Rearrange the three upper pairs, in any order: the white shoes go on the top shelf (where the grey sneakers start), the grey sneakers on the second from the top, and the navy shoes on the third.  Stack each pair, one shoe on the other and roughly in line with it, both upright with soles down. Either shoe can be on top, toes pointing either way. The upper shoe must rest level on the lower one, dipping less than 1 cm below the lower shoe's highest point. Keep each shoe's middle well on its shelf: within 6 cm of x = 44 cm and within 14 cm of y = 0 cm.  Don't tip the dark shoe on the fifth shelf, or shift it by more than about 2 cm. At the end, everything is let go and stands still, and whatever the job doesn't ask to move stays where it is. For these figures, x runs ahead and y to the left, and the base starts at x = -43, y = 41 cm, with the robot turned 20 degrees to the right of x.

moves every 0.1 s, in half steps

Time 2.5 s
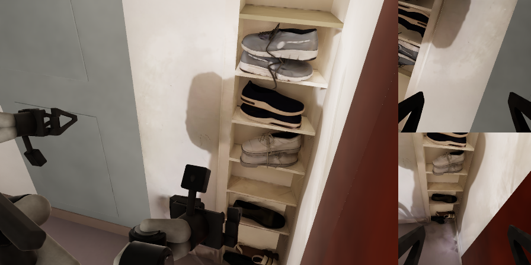C537 R508633364549539578587480455089e455637254 L408632440556536574418532547089e332684405

R495494504e492512506 L501504502e493502510
R497502502e492514506 L501506502e491502512
R497522502e494518505 L501510502e495508509
R494530502498498507500e495518504 L498506501e495508506
R493508500e492514503 L498504501e495504506
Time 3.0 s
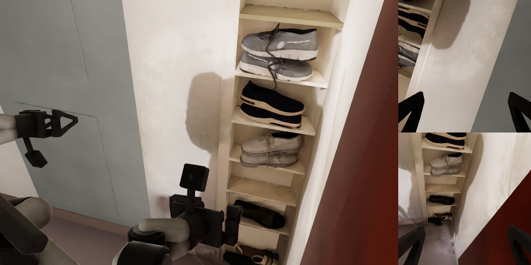C537 R509633364551538578586478455089e455638255 L408633440556536574418532547089e331685406

R494508502e494514505 L500506500e493504508
R494508502e494514505 L500506500e493504508
R494508502e494516505 L500506500e493504508
R495506504e494514505 L501506502e492504509
R495522504e495518504 L502508499e493506508
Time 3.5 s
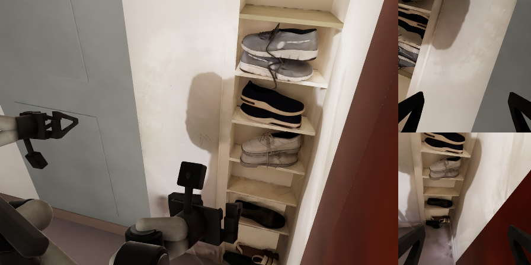C537 R509632364551536578586477454089e455639255 L408634440556536575417531547089e331686406

R495532504498498507500e495518504 L501508502e496508505
R494512502e494514502 L500506500e496506505
R493506500e494514502 L500506500e496506505
R494508502e494514502 L500506500e495506506
R496506501e495514504 L501506502e495504506
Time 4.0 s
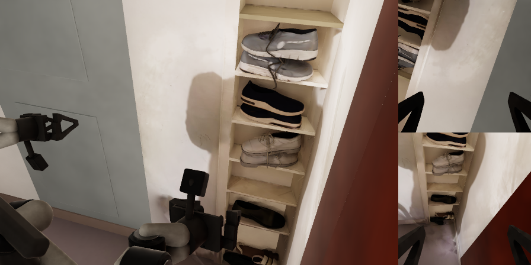C537 R508636364550538578587479455089e455640254 L408635440556536575418531547089e331687406

R497506502e495512504 L501506502e493504508
R497506502e494512505 L501506502e495504509
R497506502e494512505 Le495502509
R497504502e494510505 Le493500510
Re494510505 Le493498510
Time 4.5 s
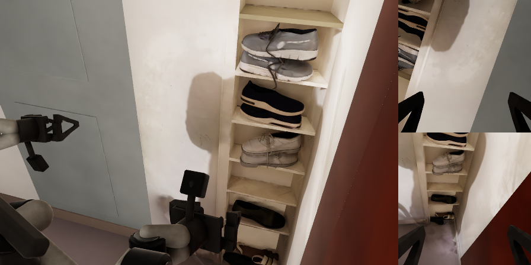C537 R508636364550538578587479455089e455641254 L408636440556536574418532547089e331688406

R497502502e494508505 Le493498510
R497502502e494508505 Le493498510
R497502502e494510505 Le492498509
Re494510505 Le492498509
R497518500 L500504500
R499520498 L500506500
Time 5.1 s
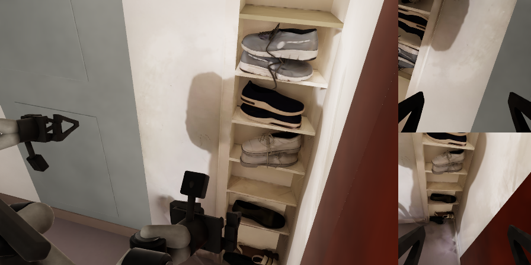C537 R508637365550538578587479455089e455642255 L408636440556536575418531547089e331688406

R497490500
R497490500
hold
hold
hold
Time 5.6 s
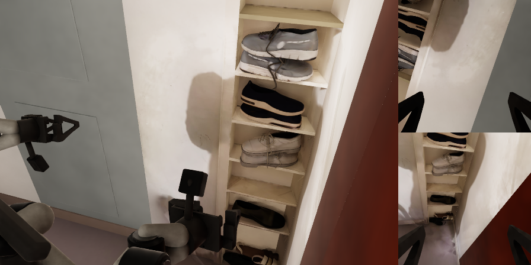C537 R508636364550537578587478455089e455641255 L408637440556536575417531547089e331688406

hold
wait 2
R500502503499500498500e501500502
R503496510498498494500e506494505
R506490521496494488500e513486510
R507480535494488482500e522476516
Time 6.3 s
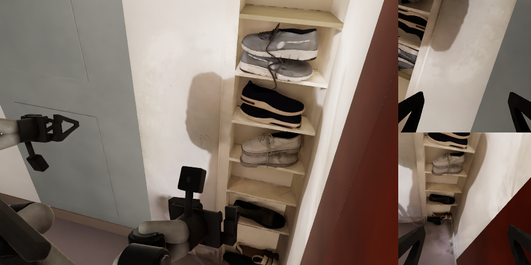C537 R508634367549537579587474458089e457639256 L408636440556536575417531547089e331688406

R505474549493484478500e530468522
R502470562492480473500e538464529
R500472573491476472500e545460536
R493472586488470469500e553460545
R485474595487466467500e560462552
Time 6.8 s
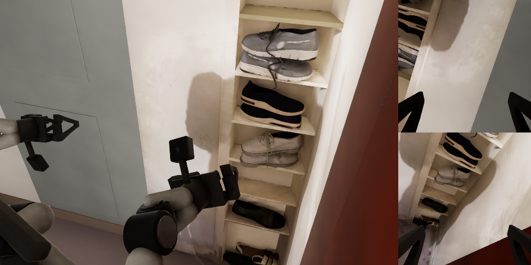C537 R507627383541533585584450479089e467631264 L408636440556536575417531547089e331688406

R474476604489460466500e567466557
R463478609490456465500e572472564
R457492611489454466500e578484571
R447504611488450469500e581494576
R441496604492450466500e581506579
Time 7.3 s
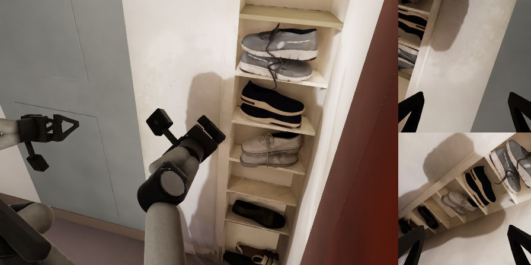C537 R497621409517533593565425515089e484626280 L408636440556536575417531547089e331688406

R442490595496450465500e582518581
R442494585498452468500e581532582
R453500574500456470500e578548581
R464496561504460469500e573560578
R479494551508466471500e567572574
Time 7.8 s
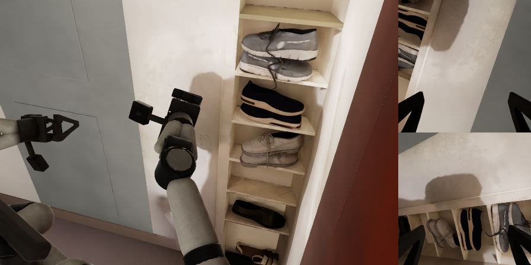C537 R485617426491532594529410533089e502635298 L408636440556536575417531547089e331688406

R498496540508474474500e559580570
R516496531510482474500e550588565
R533496523513490477500e542594558
R549500515511496481500e533598553
R567504509511502484500e523598546
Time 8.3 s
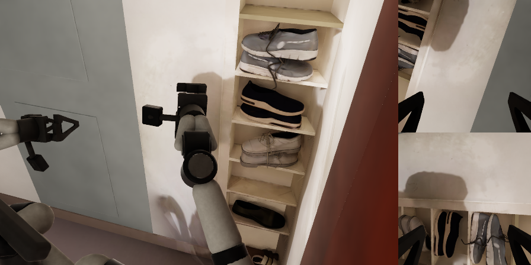C537 R492614431489526596506404527089e513655312 L408636440556536575417531547089e331688406

R581510501510510487500e515596539
R589518495507514490500e507594532
R591524491505518494500e501586527
R590526486504520495500e497578522
R585528483502518496500e493570518
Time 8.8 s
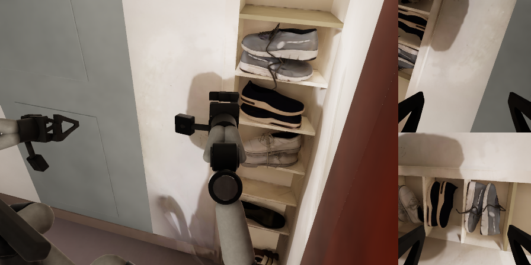C537 R514618428505522597501402522089e514675319 L408636440556536575417531547089e331688406

R577528481502516499500e493560513
R563528484500516500500e493550510
R547524489500512500500e492538509
R528514494502506499500e495524506
R510506497e498512504
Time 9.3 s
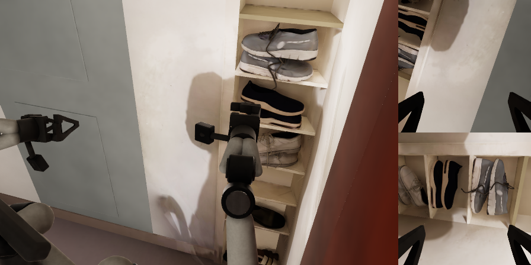C537 R526622425515522596504402522089e513684321 L408636440556536575417531547089e331688406

R504502499
hold
hold
hold
B505501500
B510502500
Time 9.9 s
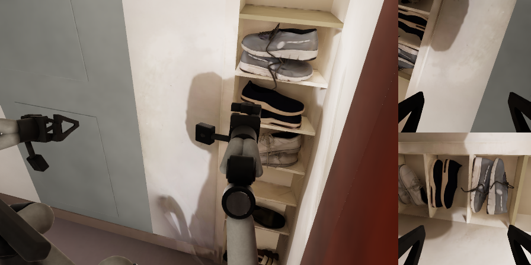C537 R527622425515522596503402521089e513684321 L408636440556536575417531547089e331688407

B514503500
B518504500
B519504500
B519504500
B519505500
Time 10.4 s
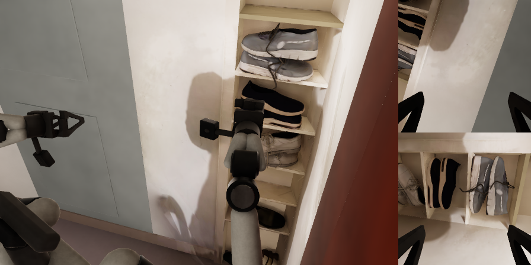C537 R529622429515521597503402521089e516684326 L411636445556536575417531547089e334688411

B518505500
B518505500
B518505500
B519505500
B519505500
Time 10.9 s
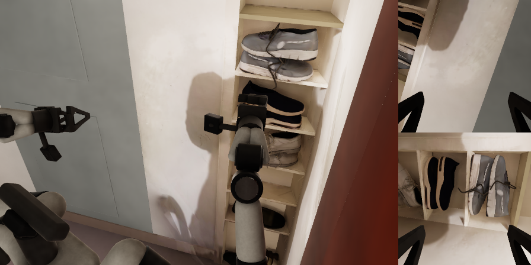C537 R532622435515521597503402521089e518684331 L413636450556536575417531547089e336688416

B519505500
B519505500
B519505500
B519504500
B519504500
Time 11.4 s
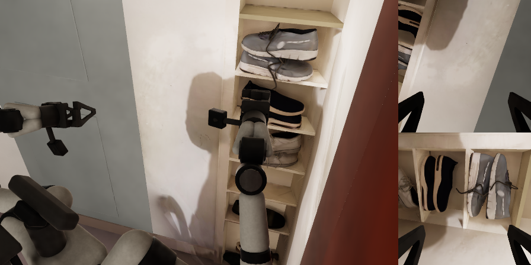C537 R535622440515521597503402521089e521684336 L416636456556536575417531547089e339688422

B519504500
B518505500
B518505500
B518505500
B519505500
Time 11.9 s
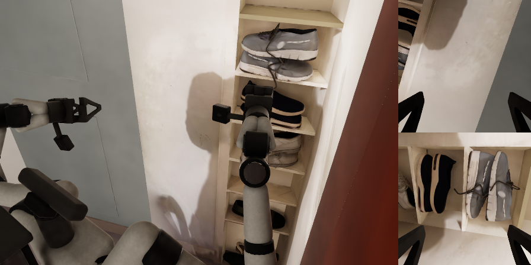C537 R537622445515521597503402521089e524684342 L418636461556536575417531547089e342688427

B519505500
B519505500
B519505500
B519505500
B519505500
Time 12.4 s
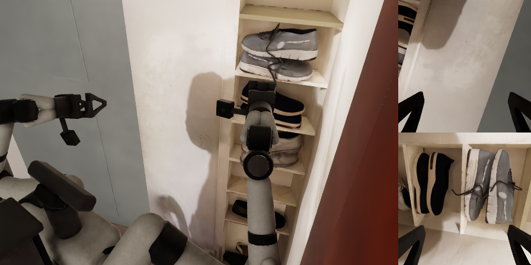C537 R540622451515521597503402521089e526684347 L421636467556536575417531547089e344688433

B519505500
B518505500
B518505500
B518505500
B519505500
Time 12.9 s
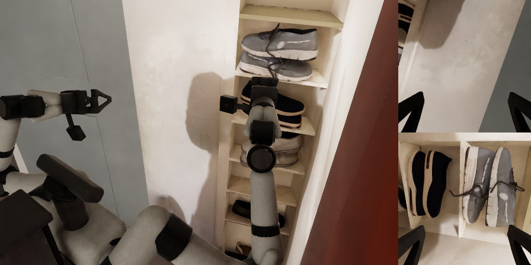C537 R542622456515521597503402521089e529684353 L424636472556536575417531547089e347688438

B519504500
B519504500
B519504500
B519505500
B519505500
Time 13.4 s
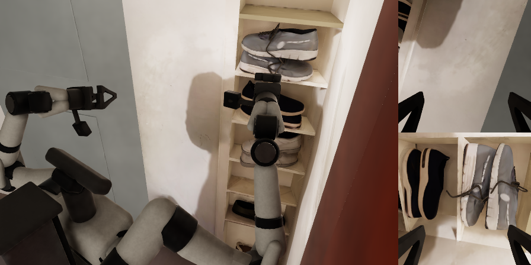C537 R545622462515521597503402521089e532684358 L426636478556536575417531547089e350688443

B519505500
B519505500
B518505500
B518505500
B518505500
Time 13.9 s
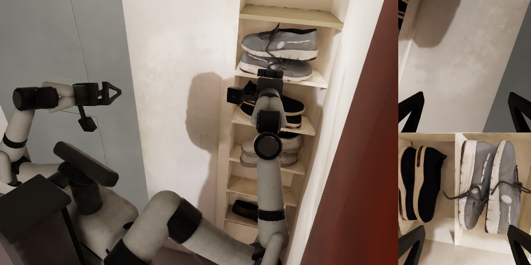C537 R548622467515521597503402521089e534684363 L429636483556536575417531547089e352688449

B519505500
B519505500
B519505500
B519505500
B519505500
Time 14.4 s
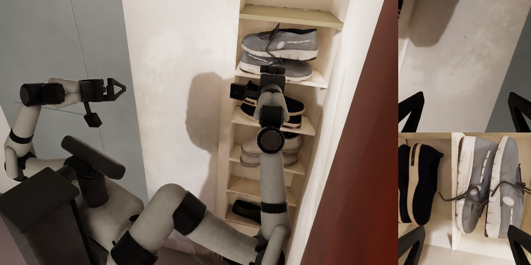C537 R550622473515521597503402521089e537684369 L432636488556536575417531547089e355688454

B519505500
B519505500
B519505500
B518504500
B518504500
